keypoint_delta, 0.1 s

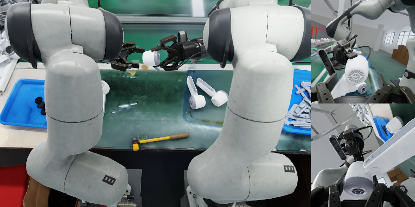R -18 669 557, -95 -6 -31, 9 89 -45, 61. L -64 674 558, 98 1 -20, -20 -19 -96, 88. Camera 907, -1 88 47, 100 2 0

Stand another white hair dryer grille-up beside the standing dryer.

R500500500504536482496464518 L529498495504496505500496506
